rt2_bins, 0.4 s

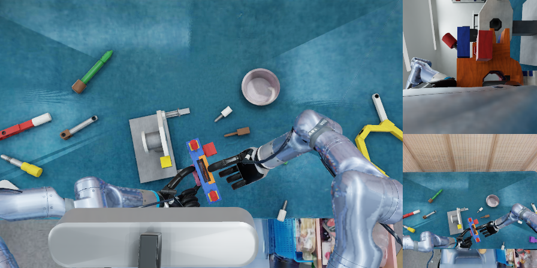R 307 -54 182, 3 100 0, -1 0 -100, 35, tips -17 92 118, -34 116 143, -35 76 91, -47 74 74, -61 70 60. L 287 -15 146, 81 -47 -34, -47 -20 -86, 73, tips 13 82 135, 30 139 150, 31 83 91, 43 84 73, 56 79 58. Camera 235 -33 1152, 16 0 -99, 1 -100 0

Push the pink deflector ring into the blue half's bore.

0 127 128 128 128 128 129 255 128 128 128 128 128 128 128 128 128 128 128 128 128 128 128 127 134 128 128 128 129 57 128 127 129 128 128 128 128 128 128 128 128 128 128 128 128
